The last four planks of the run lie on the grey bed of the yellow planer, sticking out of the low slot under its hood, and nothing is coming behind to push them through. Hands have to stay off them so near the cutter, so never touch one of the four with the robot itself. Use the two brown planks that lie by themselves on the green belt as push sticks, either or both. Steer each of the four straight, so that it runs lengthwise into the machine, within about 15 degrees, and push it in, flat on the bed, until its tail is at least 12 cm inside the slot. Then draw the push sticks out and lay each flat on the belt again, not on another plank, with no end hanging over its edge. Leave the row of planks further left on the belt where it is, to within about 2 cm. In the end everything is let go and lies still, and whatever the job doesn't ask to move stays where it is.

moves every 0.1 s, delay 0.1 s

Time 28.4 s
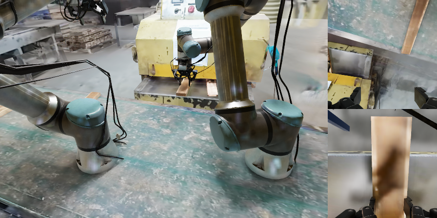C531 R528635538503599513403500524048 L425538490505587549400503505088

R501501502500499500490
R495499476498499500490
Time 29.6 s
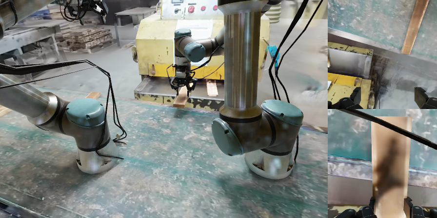C531 R521630490501600506402500522048 L425538490505587549400503505088

R543495390497492500490
R554497400497492500490
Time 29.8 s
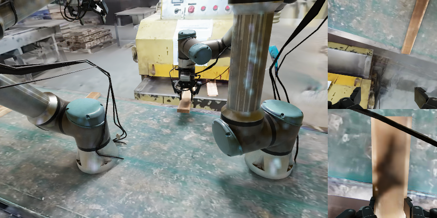C531 R525628476501600505402500518048 L425538490505587549400503505088

R568500425498494500490
R577502446498496500490
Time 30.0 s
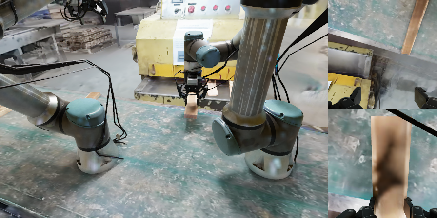C531 R531627463501600504401500515048 L425538490505587549400503505088

R576503466
R572504480
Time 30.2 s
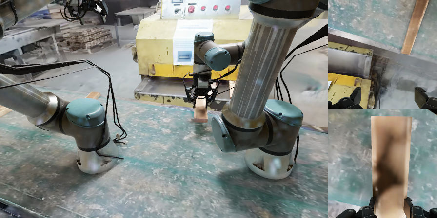C531 R540627456501600503401500513048 L425538490505587549400503505088

R552503489
R534503494
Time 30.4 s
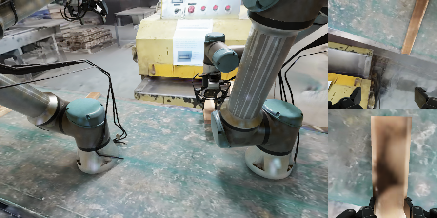C531 R549628454501600503401500513048 L425538490505587549400503505088

R519502496
R509501498
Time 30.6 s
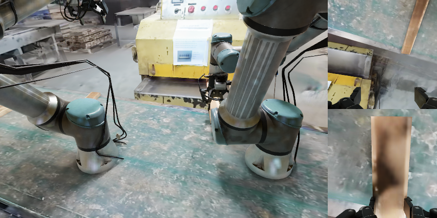C531 R554628453501600503401500513048 L425538490505587549400503505088

R504501498
hold
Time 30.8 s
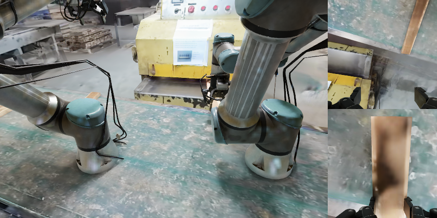C531 R555628453501600503401500513048 L425538490505587549400503505088

hold
hold
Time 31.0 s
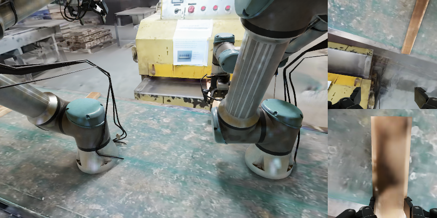C531 R556628452501600502401500513048 L425538490505587549400503505088

hold
R502501509
R504501519
R501503536501502500490
R497504551502503500490
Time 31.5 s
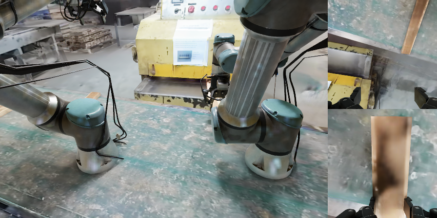C531 R556629454501600502401500513048 L425538490505587549400503505088

R492506565502505500490
R487507576503506500490
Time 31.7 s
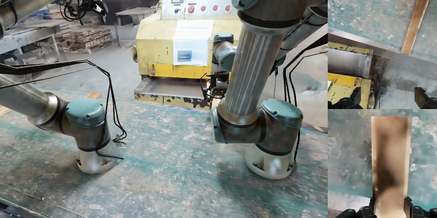C531 R556629459501600503401500514048 L425538490505587549400503505088

R485507583503507500490
R485507588503508499490
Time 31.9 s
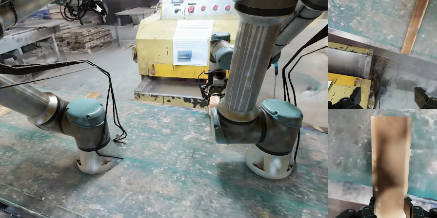C531 R555630468501600504401500516048 L425538490505587549400503505088

R489508590504507499490
R494508591504506499490
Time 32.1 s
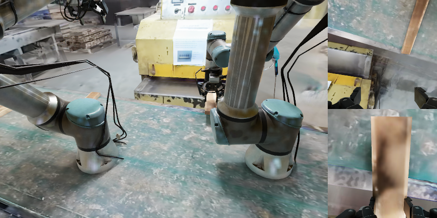C531 R553630478501600505402500519048 L425538490505587549400503505088

R503509591504504499490
R510509590504503499490
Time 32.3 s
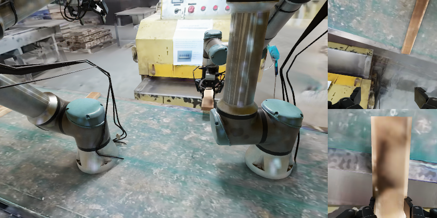C531 R552631489501600506402500522048 L425538490505587549400503505088

R515509590504502499490
R520509590505501499490
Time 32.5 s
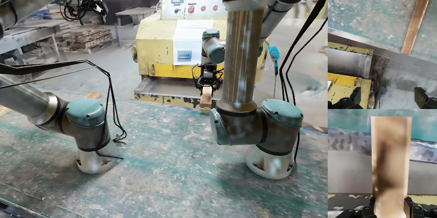C531 R553632499502600508403500523048 L425538490505587549400503505088

R521509590505500499490
R522509590505500499490
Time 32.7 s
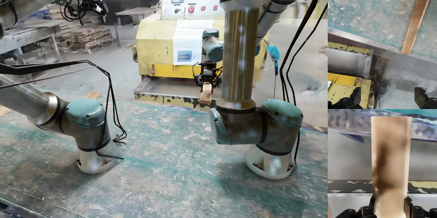C531 R555633510502600509403500524048 L425538490505587549400503505088

R520509582504500499490
R519508574504500499490
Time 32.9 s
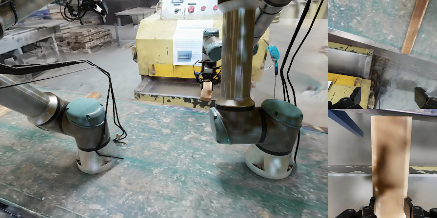C531 R557634521503599511403500524048 L425538490505587549400503505088

R514506553
R509504535
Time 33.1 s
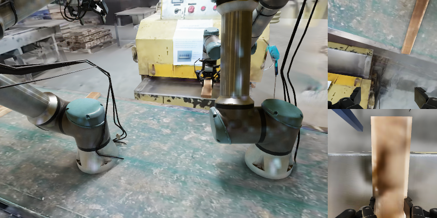C531 R559635530503599513403500524048 L425538490505587549400503505088

R501501503500500500490
R495498478
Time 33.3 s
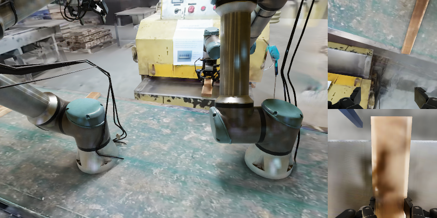C531 R561636534503599514403500523048 L425538490505587549400503505088

R486494445497500500490
R479490418496500501490
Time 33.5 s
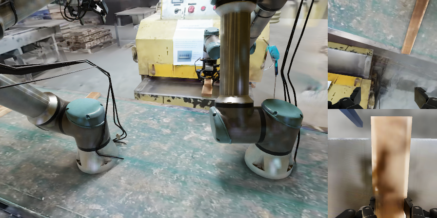C531 R561636533503599514403500524048 L425538490505587549400503505088

R474487399495500501490
R471487387495500501490
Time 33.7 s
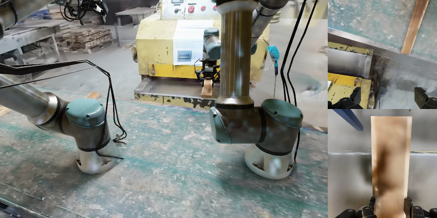C531 R559635525503599512403500524048 L425538490505587549400503505088

R473487381495500501490
R476488378495500501490
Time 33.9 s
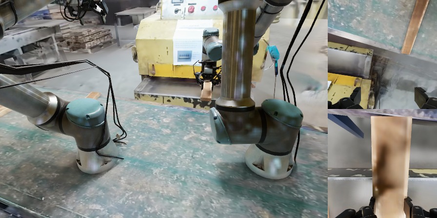C531 R555633513502599510403500524048 L425538490505587549400503505088

R484489376496500501490
R492491374496500501490
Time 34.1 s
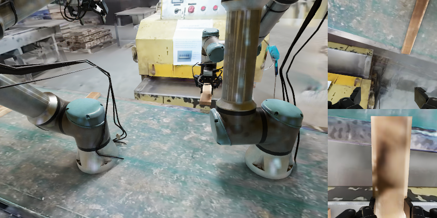C531 R553631499502600508403500524048 L425538490505587549400503505088

R500493374497500501490
R506495374
